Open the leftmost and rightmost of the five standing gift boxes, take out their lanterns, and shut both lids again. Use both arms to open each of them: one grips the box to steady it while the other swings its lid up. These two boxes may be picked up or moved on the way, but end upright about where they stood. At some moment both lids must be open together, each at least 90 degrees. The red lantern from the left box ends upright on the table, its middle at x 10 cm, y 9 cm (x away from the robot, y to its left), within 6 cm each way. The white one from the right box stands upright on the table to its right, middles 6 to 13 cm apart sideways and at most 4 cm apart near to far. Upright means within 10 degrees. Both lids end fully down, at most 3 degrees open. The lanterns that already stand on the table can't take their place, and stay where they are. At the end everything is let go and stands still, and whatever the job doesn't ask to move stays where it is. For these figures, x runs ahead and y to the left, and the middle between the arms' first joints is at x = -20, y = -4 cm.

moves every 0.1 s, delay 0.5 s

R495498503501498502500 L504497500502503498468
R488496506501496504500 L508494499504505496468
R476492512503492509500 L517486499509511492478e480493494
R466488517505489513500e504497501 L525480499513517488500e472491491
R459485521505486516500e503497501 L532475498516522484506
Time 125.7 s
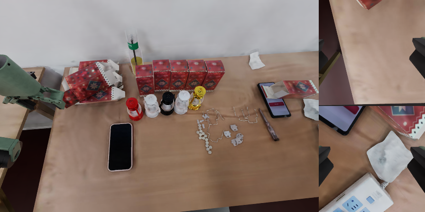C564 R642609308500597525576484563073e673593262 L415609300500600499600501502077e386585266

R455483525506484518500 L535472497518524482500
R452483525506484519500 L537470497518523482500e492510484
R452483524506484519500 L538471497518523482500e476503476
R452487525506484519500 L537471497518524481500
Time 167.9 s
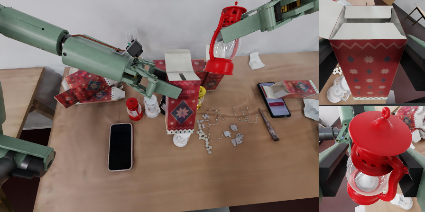C564 R527550307411545490521559578043e621581287 L508569296592537485507448415056e404594265

R454556468518514489500 L477510540514499499490
R458555471518512490500 L487522525509499500490
R472555481514509492500 L496532511504499500490
R482555486509506494500 L502539502
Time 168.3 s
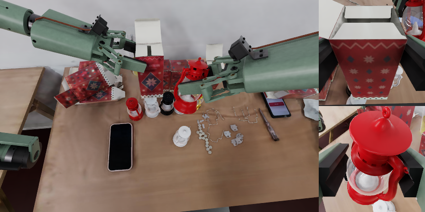C564 R510573294424558530551523583043e611590276 L490569320592540502509484402056e396591266

R490553492507505496500 L503541500
R494552495506504496500 L503541500
R496541497504503498500 L503534500
R497533497502501498500 L502527500
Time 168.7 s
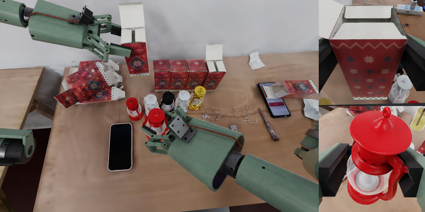C564 R493597281440556557566495575043e598599261 L482577333592538510511501401057e394591264

R499522499 L501519500
R501514500e506510485 L501513499
R500508500e505510483 L501508500
R500505500 L501506500e506503499
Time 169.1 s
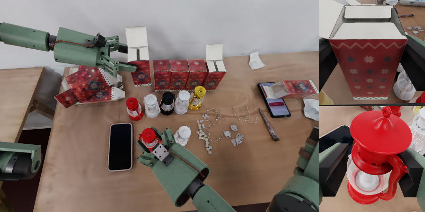C564 R491619279447554565571486569043e599605253 L484594333592539510511501401057e396597258

R501503500 L500503500e505502500
hold
hold
hold
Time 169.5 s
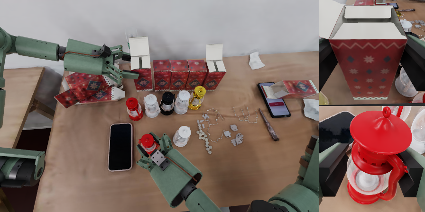C564 R489624279447553566571485569043e601608249 L484599333592538510511501401057e397599256

hold
hold
hold
hold
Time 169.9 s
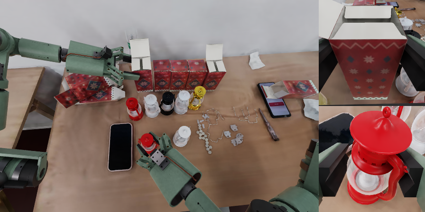C564 R489624279447553566571486569043e602609247 L484600333592539510511501401057e398600255

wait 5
R500502500500500500519
R501502500500500500519
R501502500500500499516
R500500500500500500507
hold
hold
hold
hold
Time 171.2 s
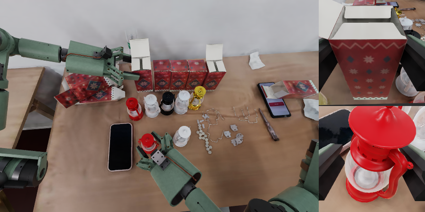C564 R490626279447553566571485569058e602609247 L484600333592539510511501401057e398600255

hold
R502497497
R505495493
R511485485500498500500
R516476478500496500500e506505491
R510485486e504505491
R502497497
hold
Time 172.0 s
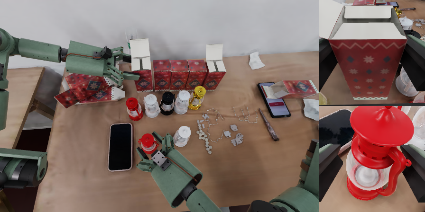C564 R491625277447554566571486569058e603610246 L484600333592539510511501401057e398600255

hold
hold
hold
R500493500500495500500
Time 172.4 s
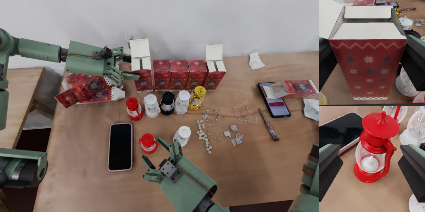C564 R495619271444553564568485572058e604611244 L484600333592539510511501401057e398600255

R500487500500491500500
R500475503499484500500
R499465505498477500500
R501460519492485503500
R503459533487494504500
R501458542484500505500
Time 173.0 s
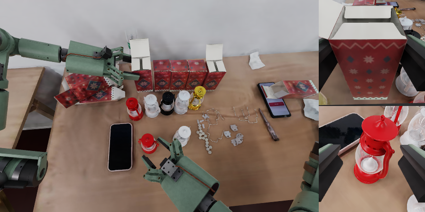C564 R495616272441554560564485576058e607609250 L484600333592539510511501401057e398600255

R501461545481504505500e489480520
R503468551482505505500e490483515
R504475554483505505500
R505480555483504505500
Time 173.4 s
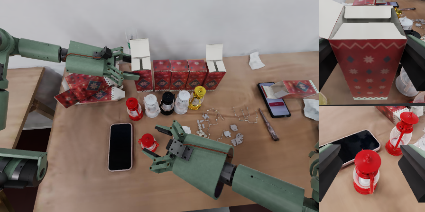C564 R495602277428557541546494589058e612602264 L484600333592539510511501401057e398600255

R507486558483504504500
R506491559483504504500e490482513
R504494559484504504500e486481511
R499502556484505504500
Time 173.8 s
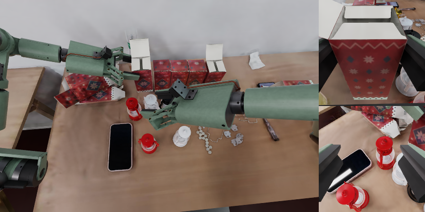C564 R495587300426561527550524583058e609592275 L484600333592539510511501401057e398600255

R494510553485504503500
R494507538490502503500
R497505523494502502500
R498501510
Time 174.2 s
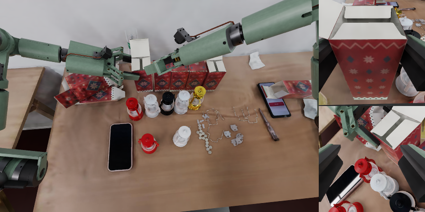C564 R497583323424563517553543573058e607584281 L484600333592539510511501401057e398600255

R499501502e494499498
Re494500498
hold
hold
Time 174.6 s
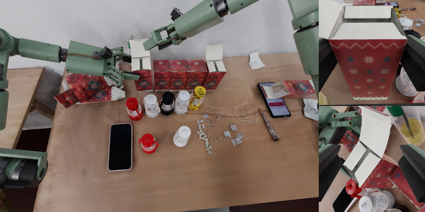C564 R495586342422562509554558561058e603576286 L484600333592539510511501401057e398600255

hold
R498503500
R495507500
R488515500
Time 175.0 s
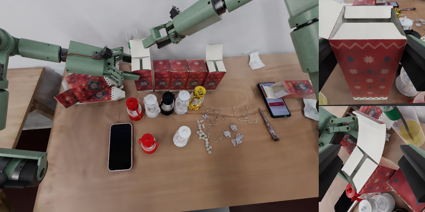C564 R494586344422562509554559560058e602575286 L484600333592539510511501401057e398600255

R483521500
R483517500500499500500
R484512501501498500500
R488502501508493500500
R492492500514489500500
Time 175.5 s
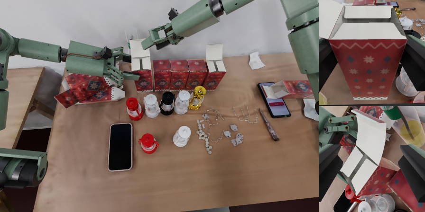C564 R492589344422562509554559560058e600576285 L484600333592539510511501401057e398600255

R496487496517487499500
R498484493520485499500e500501499
R499488489520485500500e501507496 L500501500
R500493486520486500500 L501502500
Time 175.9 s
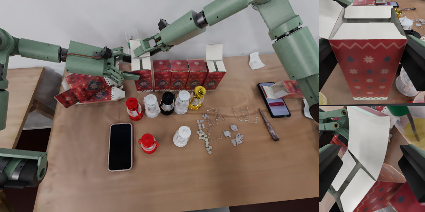C564 R485595344422562508550555567058e597576284 L484600333592539510511501401057e398600255

R501500485518488499500 L501507502
R503504486515489499500 L500511503
R504508487511491498500 L501515503
R504511488509494499500 L501518503
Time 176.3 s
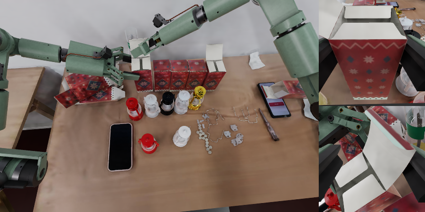C564 R484588341420559508533532589058e598576284 L484601333592539510511501401057e398600255

R503516487507496499500 L501518503
R503521486504497499500 L501516504
R503523484 L501512503
R503525483e503521481 L501508501
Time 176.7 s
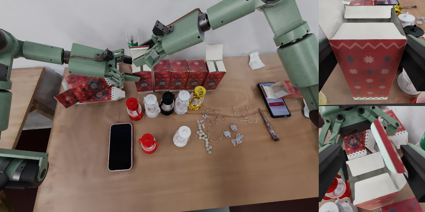C564 R484589335419558508516509598058e601581281 L485605334592539510510501401057e399601255

R502521488e502516484 L500504500
R500517492 L500501501
R500512496
R500509499
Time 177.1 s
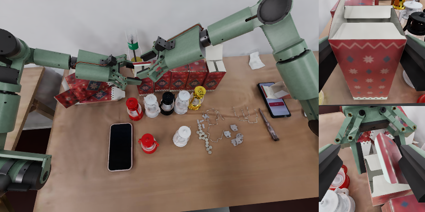C564 R486597328419558508511501599058e604587277 L485612335592539510511500401056e400602254

R500505500
R500504499
R500503499
R501502500
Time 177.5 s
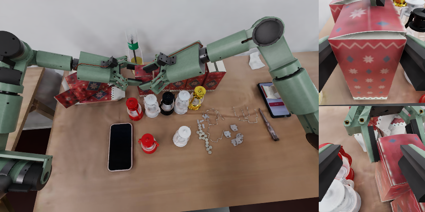C564 R487604325419558508511501599058e605593272 L485613335592538510511500401056e401602254

R501502500
R500502500
R500502500
R501502499
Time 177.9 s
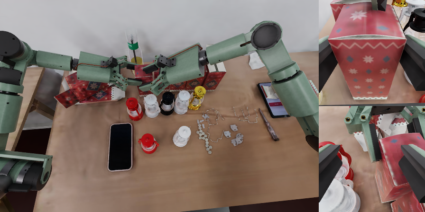C564 R486605325418557509511500599059e606594271 L485613336592538510511500401056e401602254

R501502499
R500502500
R501503500
R501502500
hold
R501503500
R501502500
hold
R500503500
R501498500500500500516 L500500500500500500520
R502493500500500500516 L500500500500500500520
R510481502500500500514 L500500500499500500517
R518469504500499501507 L500500500499500500506
R531466506500498502505 L495497499
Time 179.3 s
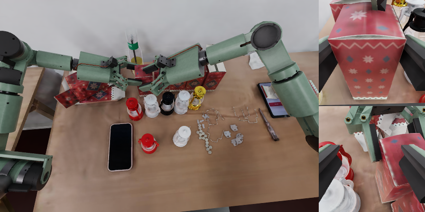C564 R486605325418557509511500599059e606594272 L485613336592538510511500401056e401602254

R541467507500497503500 L491495499
R550478507500497504500 L484484498
R554490506500497504500 L478474497499499500500
R557497505500497504500 L492463495496496501500
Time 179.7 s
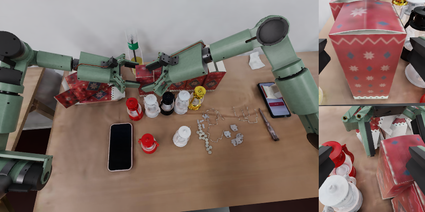C564 R490598325418557507510501600071e609592274 L485613336592539510510501401074e400602254

R559500504500497504500 L508454493494495501500
R560500505500497505500e534508491 L527461497491493502500
R560501504500497505500e532506491 L541470501488490503500
R559501505499497504500 L551482506487488503500
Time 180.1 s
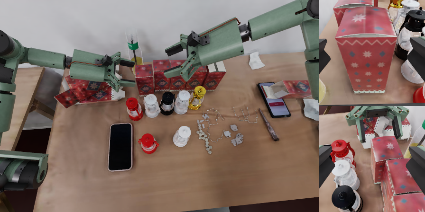C564 R510588328415553503505501600071e620592277 L479607334592539510511500401074e398600255

R558503505499497504500 L557490510485487503500
R552512511500498504500 L559494511484487503500
R547521516500498503500 L558496513485487503500
R542528519499498503500 L557505515485488503500
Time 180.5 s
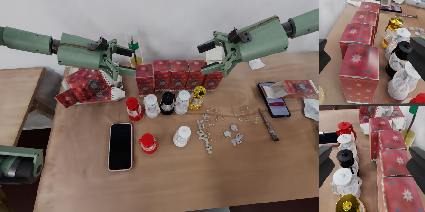C564 R535588330411546499499501600071e636594275 L488591333589543514523485404074e400597259

R538532521499498503500 L555512518485488503500
R527525515 L552516519485488503500
R516514510499500501500 L550518518486489503500
R508506504 L535513513490492502500
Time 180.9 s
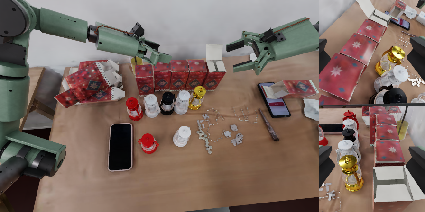C564 R558593335409541494494501600071e648594274 L513588339583551521543464417074e417594268

R502502501 L522508508494495502500
L510503503498498501500e500492506
L503500500e493497504
hold
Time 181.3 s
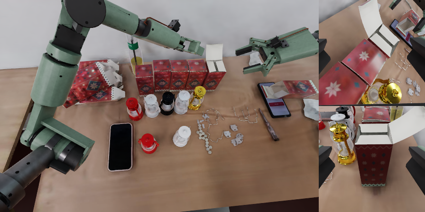C564 R570603342408538492492501600071e653592275 L535596348577560522558449437074e434589274

hold
hold
R496503500
R492507500
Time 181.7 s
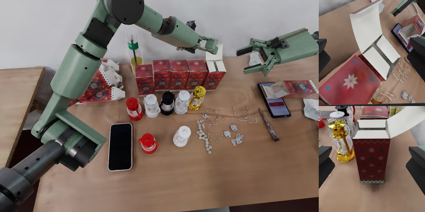C564 R570604343408538492492501600071e653591275 L542597350575562522561447441074e440585276

R484514499
R477519499
R476518498500500501500
R478514499
R480511499
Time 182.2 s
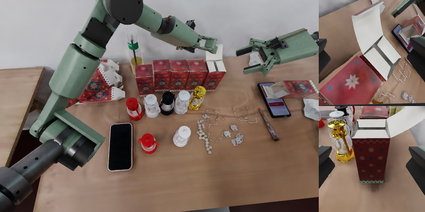C564 R569605343408538492492501600071e652592275 L542597350575562523561447441074e439585276

R482509499
R487506499
R492503499
R496502500
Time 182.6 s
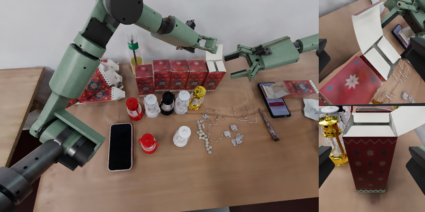C564 R560612342408537493492501600071e647594273 L542597350575562523561447441074e439585276

R499501500
hold
hold
R500500500500500500491 L503504501499499500491
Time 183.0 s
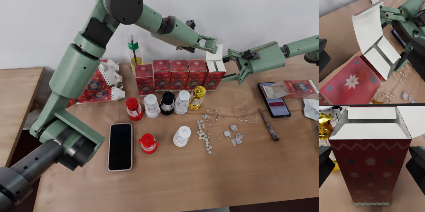C564 R554615341408537492492501600071e644596273 L542597350575562523561447441074e439585276

R500500500500500500491 L506507502499499499491
R500500500500500500491 L512514504499500499489
R500500500500500500482 L518519505e502495504
R500500500500500500482 L518515504501501500500e500492506
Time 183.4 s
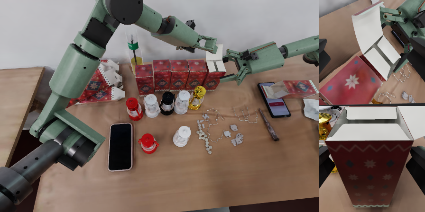C564 R554615342408537492492501600071e643596273 L542597350575562523561447441074e440585276

R500500500500500500482 L516510504503503501500
R500500500500500500482 L511499502510508502500
R500500500500500500491 L507489497516512502500
R500500500500500500491 L505485491519514502500
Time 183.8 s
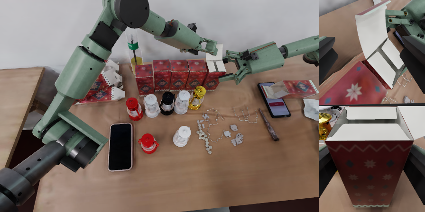C564 R554615342408537492492501600059e643596273 L547604351576561522561445443063e441584276

R500500500500500500491 L504486487521515503500e483497505
L503488483521515503500e480498504
L500491480520515504500
L499494476516512504500
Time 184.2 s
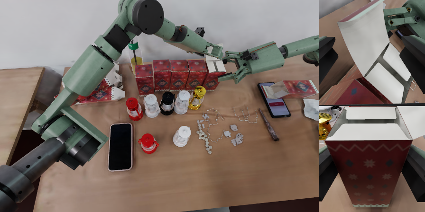C564 R554615342408537492492501600057e643596273 L552603352577560522555456429063e440582278

L500496474512509503500
L500506475507505502500
L500515475504502501500
L500518482
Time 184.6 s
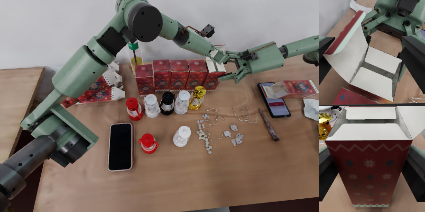C564 R554615342408537492492501600057e643596273 L553597345579557523537486408063e435582278

L500518489e492508493
L500514495e492504497
L500510498
L500506499
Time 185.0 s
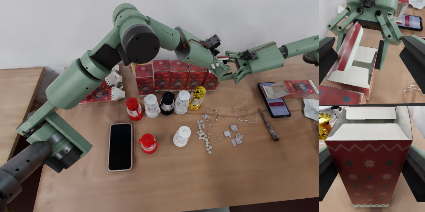C564 R554615342408537492492501600057e643596273 L554599334578557524529499404063e431586276

L500504499
hold
hold
hold
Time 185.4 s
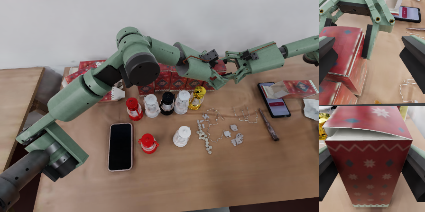C564 R554615342408537492492501600057e643596273 L554604332579557524529499404063e429589273

hold
R500500500500500500520 L500498500
R500500500500500500520 L500495501
R500500500500500500517 L499490500
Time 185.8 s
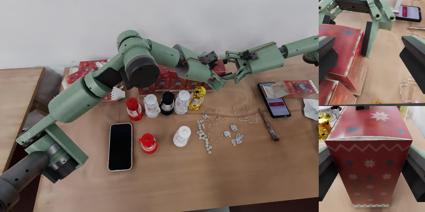C564 R554615342408537492492501600057e643596273 L554605331579557524529499404063e429590272

R500500500500500500508 L498486499
R505498500500500500505 L494482499
R510496501 L491480498
R519490501 L488478498
R527483501 L486477497
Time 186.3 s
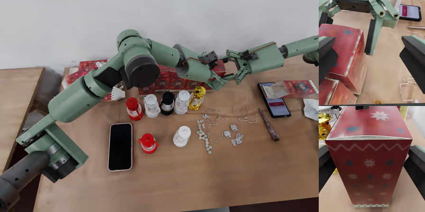C564 R554615342408537492492501600069e643596273 L554605331578558524529499404063e429589272

R530477502 L486478497
R530473502 L486480497
R522479501 L490485498
R514486501 L494490499
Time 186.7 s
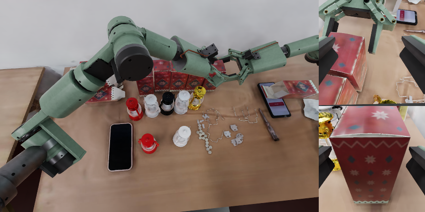C564 R556614342408538492492501600071e645595273 L551597330578558524529499404063e428587275

R507493501 L497495499
R501498500
hold
hold
